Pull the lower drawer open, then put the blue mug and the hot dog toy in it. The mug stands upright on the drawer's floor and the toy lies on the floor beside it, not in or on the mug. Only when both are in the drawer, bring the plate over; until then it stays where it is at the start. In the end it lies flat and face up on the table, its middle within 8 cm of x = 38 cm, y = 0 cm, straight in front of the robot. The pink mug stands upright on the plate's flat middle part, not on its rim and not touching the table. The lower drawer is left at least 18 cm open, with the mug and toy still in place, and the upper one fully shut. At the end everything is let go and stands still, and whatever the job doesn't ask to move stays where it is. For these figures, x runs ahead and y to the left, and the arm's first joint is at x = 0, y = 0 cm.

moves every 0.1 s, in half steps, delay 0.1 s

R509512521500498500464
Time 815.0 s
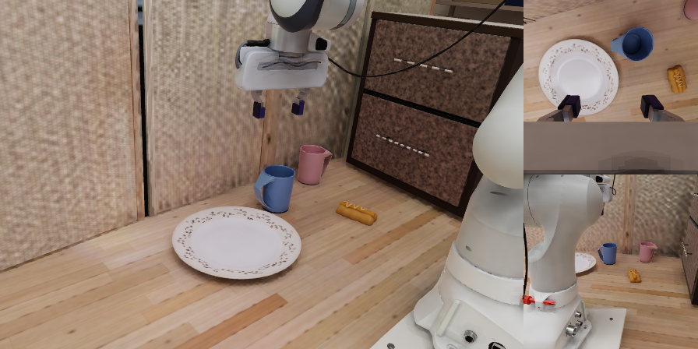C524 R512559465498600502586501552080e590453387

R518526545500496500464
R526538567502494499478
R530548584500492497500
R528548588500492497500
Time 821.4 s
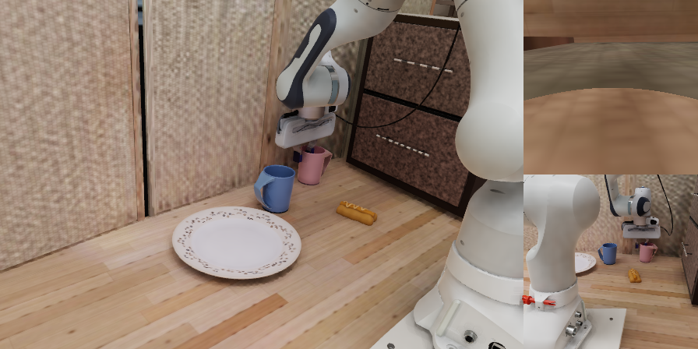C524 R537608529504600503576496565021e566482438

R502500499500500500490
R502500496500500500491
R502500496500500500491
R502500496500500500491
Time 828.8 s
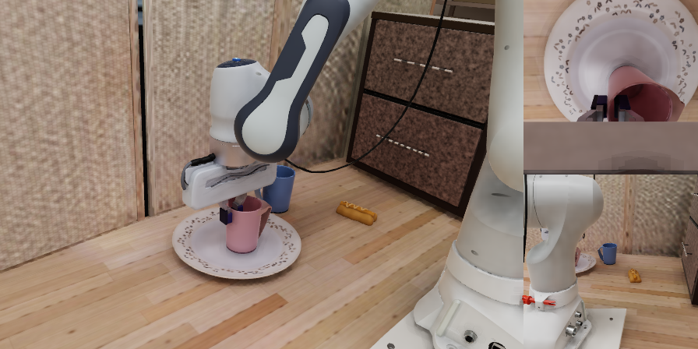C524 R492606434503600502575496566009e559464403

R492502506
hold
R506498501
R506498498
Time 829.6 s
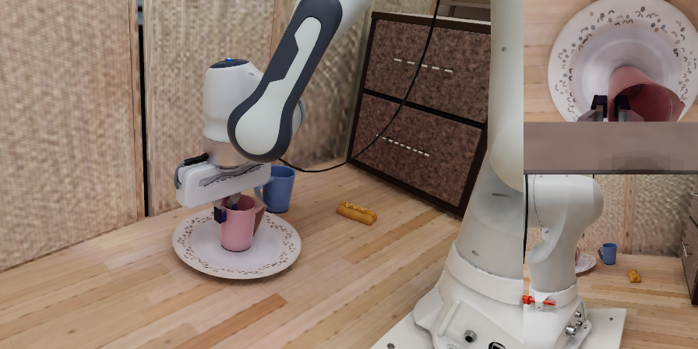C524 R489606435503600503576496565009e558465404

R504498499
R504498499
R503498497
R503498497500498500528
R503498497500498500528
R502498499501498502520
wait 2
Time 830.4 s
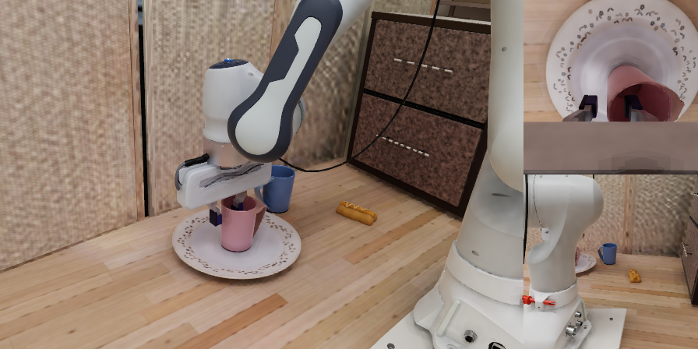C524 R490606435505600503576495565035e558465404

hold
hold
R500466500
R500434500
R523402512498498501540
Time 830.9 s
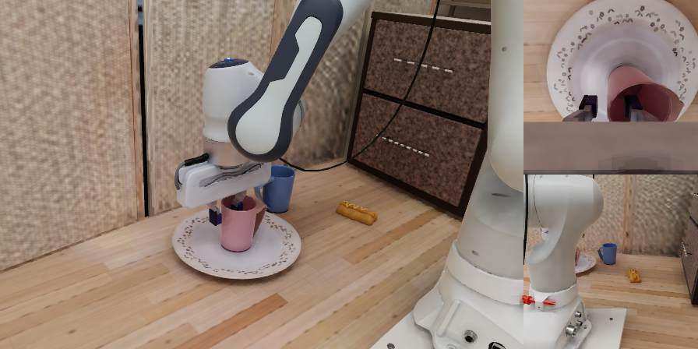C524 R490606435504600503576495565035e558465404

R549380522496498498540
R575402532493496498530
R591430539490494498511
R597462540489494499500
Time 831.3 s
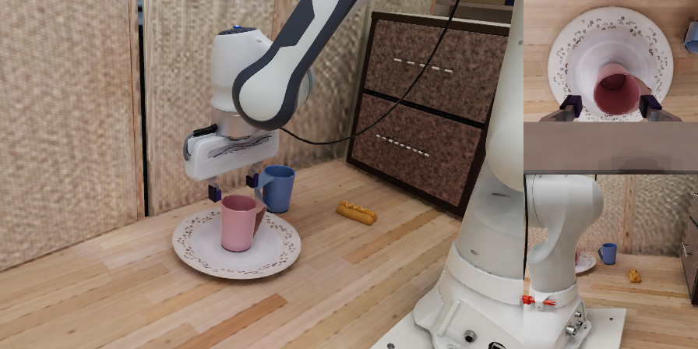C524 R493593439505600504575494566076e568459399

R574484528489496499500
R571496530489496499500
R569500531489494499500
R577500538489492499500
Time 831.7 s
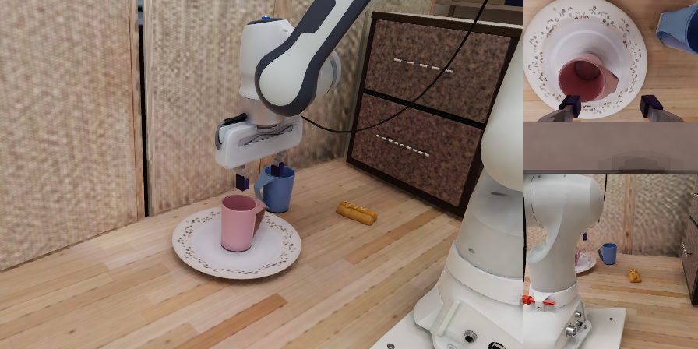C524 R507589446506600502572494569079e576456396

R562498532490494500500
R563502534490496500500
R565506532490496500500
R574512538489494499500
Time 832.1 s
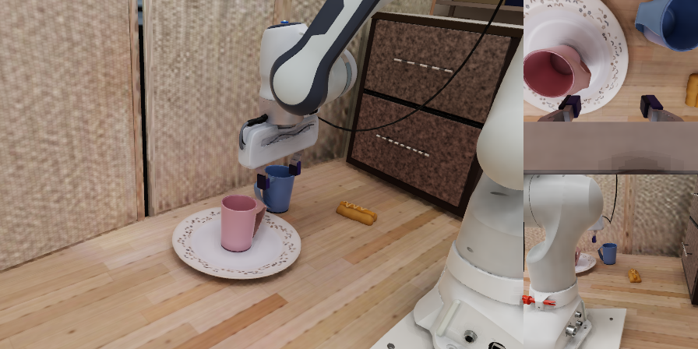C524 R516590451508600501570494571079e578456396

R559510532490496500500
R560516533491494502500
R560522536491494502500
R568528543491492502500
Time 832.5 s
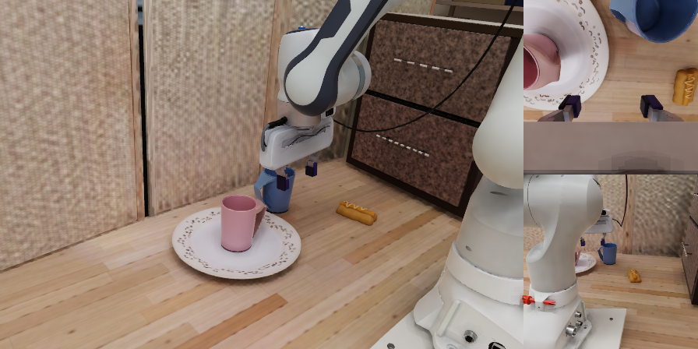C524 R526593457510599498568494573079e580456398

R554526538491494502500
R555534543493494501500
R556540544493494501500
R564546551493494501500
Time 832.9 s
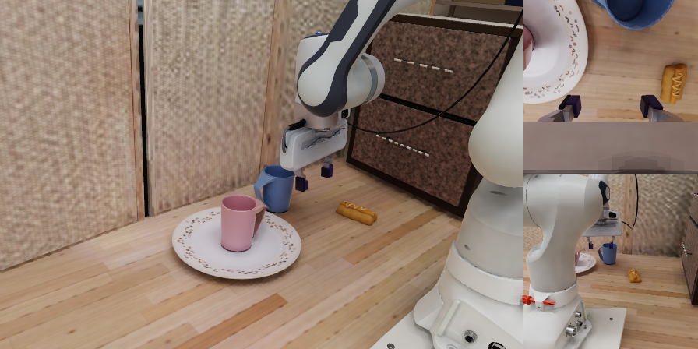C524 R537595462512599495566496575079e581456400

R555542546493494501500
R557544549494494499500
R558544553494492499500
R566546560494490499500
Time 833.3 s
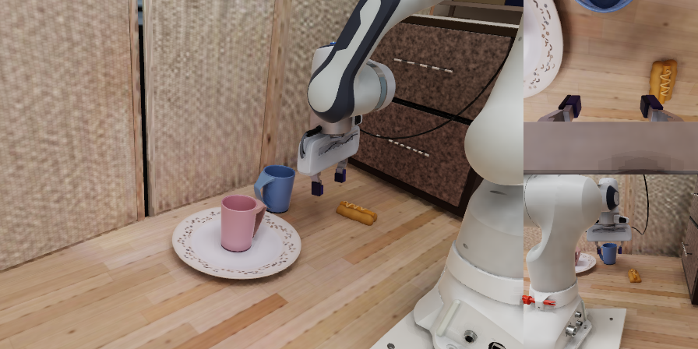C524 R547600467512599493564498577079e580457405

R552538555494492499500
R556540560496492498500
R556542560495492497500
R556542560495492497500
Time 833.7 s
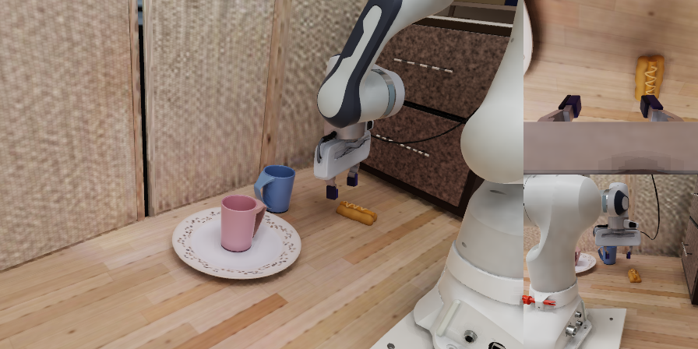C524 R555603471513599491562499578079e580459409

R555540558495492497500
R539534548496492498500
R532530543499492498500
R527528540499494498500
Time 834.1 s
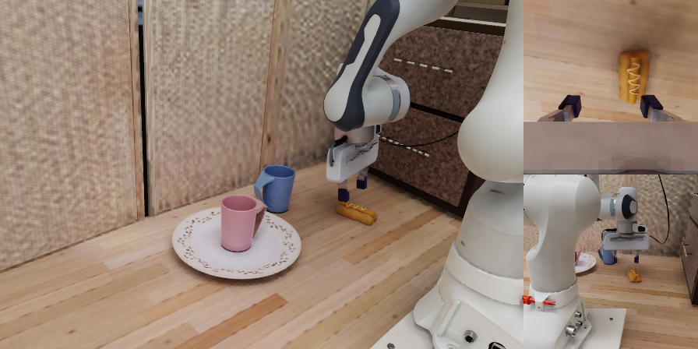C524 R563607476514598489561500580079e579461415

R526526538499494498500
R525524537499494498500
R525522537499494498500
R522522534499494498500
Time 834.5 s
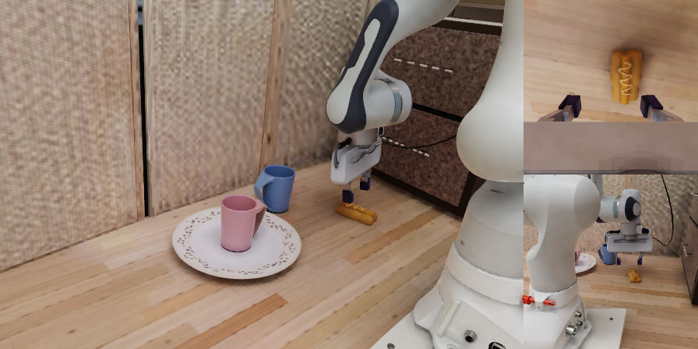C524 R566609479515598489559500580079e579462417

R524522532497494500500
R524522532497494500500
R520522530
R514520527
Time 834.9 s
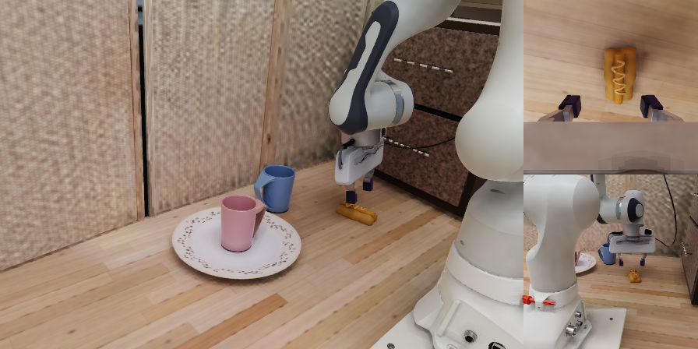C524 R569610480515598488558501581079e579463419

R509518524
R505516522
R505514522
R505514519
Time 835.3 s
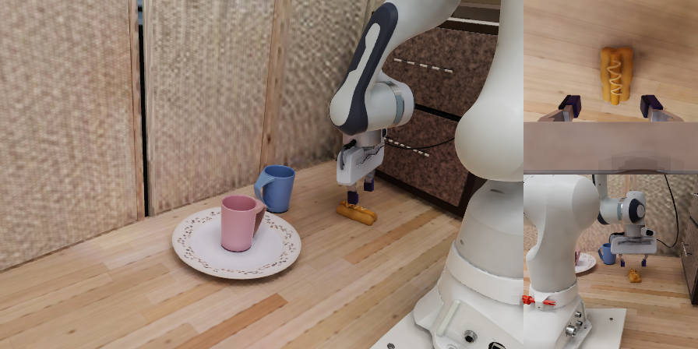C524 R570611482516598488558501582079e579464420

R503512513
R501508507
hold
R496498498
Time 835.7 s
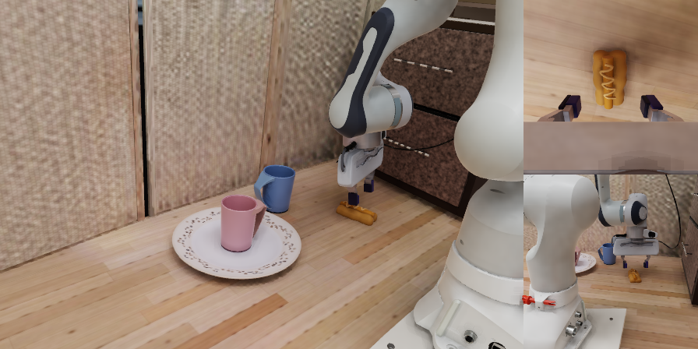C524 R571613484516598488557501582079e578465423

R496494495
R496494495
R496494495
R496494495
R496494495
R496494495
R499494496
R499494496
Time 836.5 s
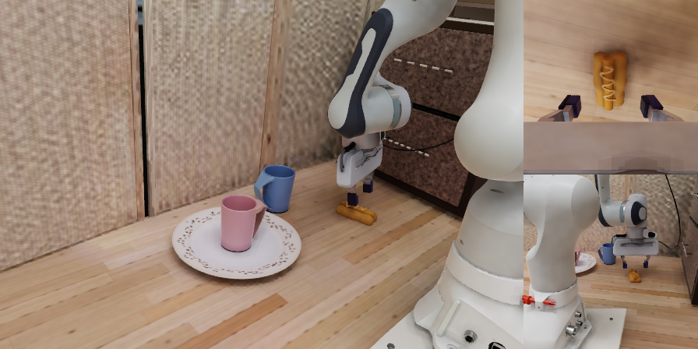C524 R570613484516598488557501582079e578466423

R499494496
R499494496
R501496494
R502498493
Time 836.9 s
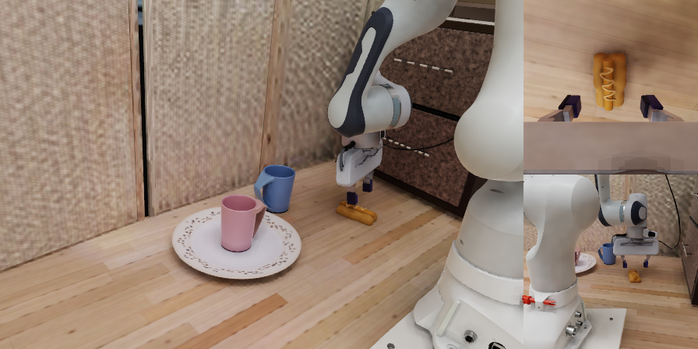C524 R570612484516598488557501582079e578466423

R502498493
R502500496
hold
hold
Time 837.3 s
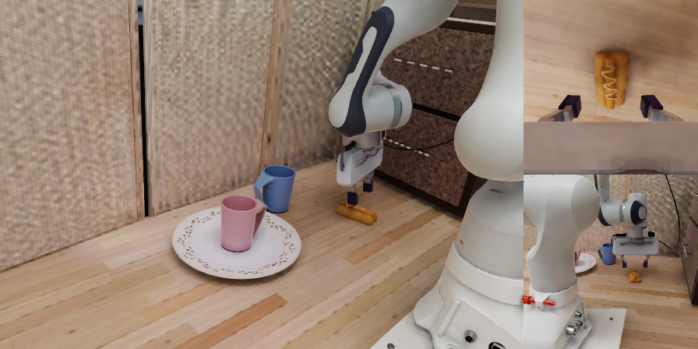C524 R570612484516598488557501582079e578465423

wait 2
R500516500
R500532500
R501546502
R500554503
R501558507
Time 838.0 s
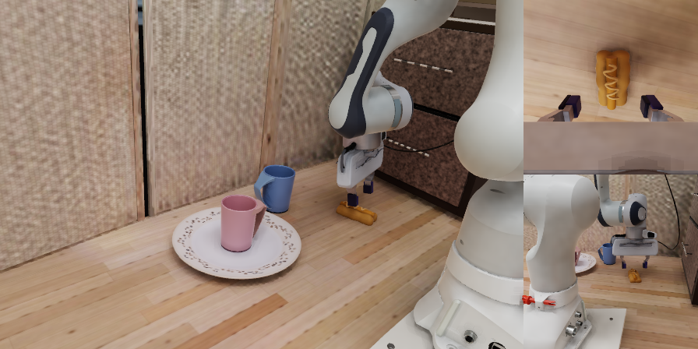C524 R570613483515598488557502582079e578466423

R501550507
R500546510
R499542514
R497540515
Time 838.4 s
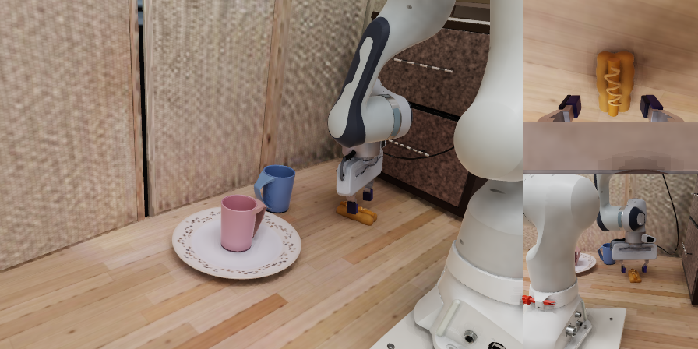C524 R570618482515598487557502582079e576468426

R497542515
R498544517
R498542517
R497536518
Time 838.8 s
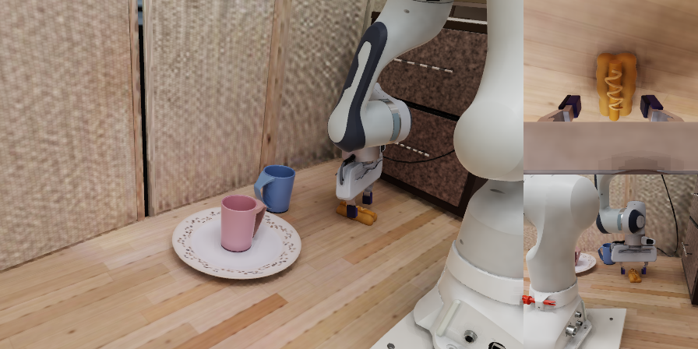C524 R570620481515598487557502582079e576469428

R497530518
R497526518
R497524518
R497524518502500499460
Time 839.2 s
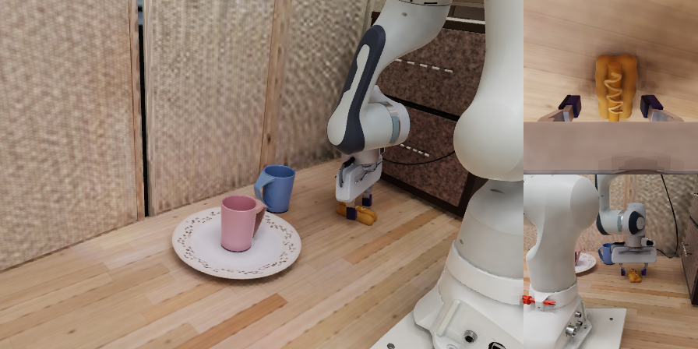C524 R570621481515598487557502582079e575470429

R497524515502500499460
R499520511502500499460
R500514503499500498460
R500514503499500498460
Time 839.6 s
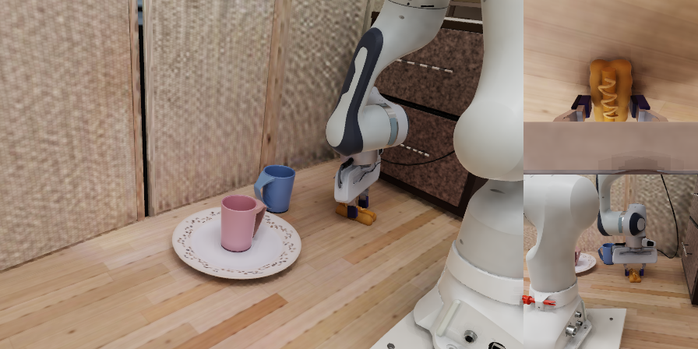C524 R570623483515598488557501582051e575471430

R500514503499500498460
R500514503
R500514503
R500514503
R500514503
R500514503
R500514503
R500514503
R500514503
R500514503
R500514503
R500514503
R500514503
R500514503
R497490500499504498490
R495466497499508498490
R473460476499514498490
R451456452499518498490
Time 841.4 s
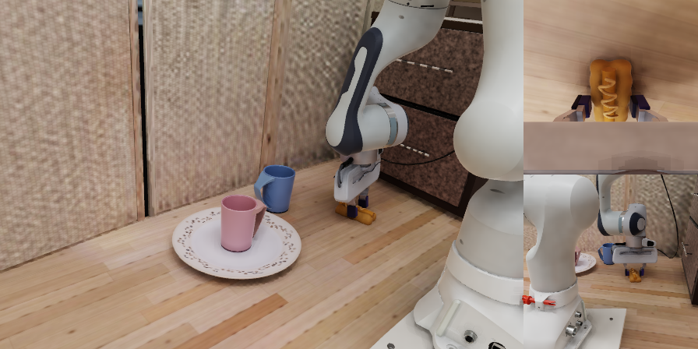C524 R570622484515598488558501582051e574471430

R442454438499518498490
R431456422499518498490
R433460410499518498490
R437464409499518498490
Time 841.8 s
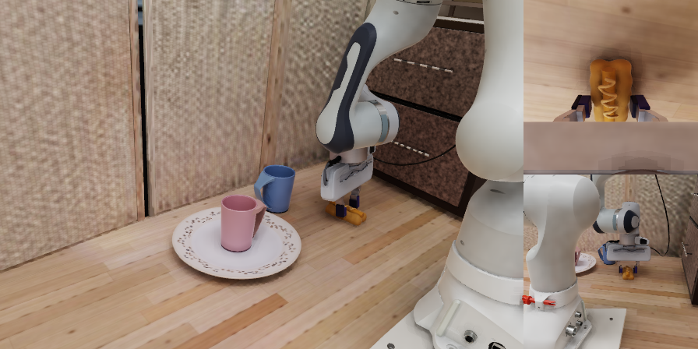C524 R563621480514598487563501578051e573470428

R440468410499516498490
R448470416499516498490
R454472424502514499490
R467472437502514499490
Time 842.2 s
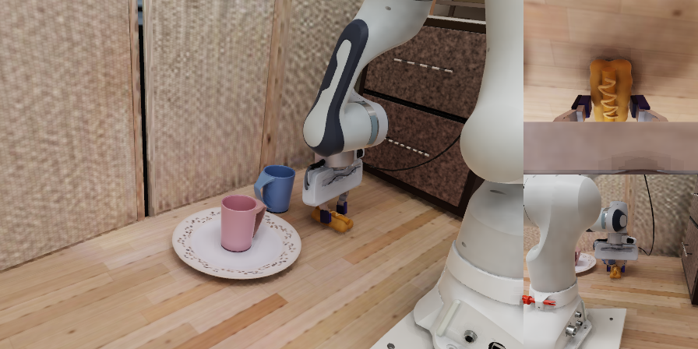C524 R551621469514598485568502573051e569468423

R478482451502510499490
R489490460503508500490
R495496468503508500490
R496500473503508500490
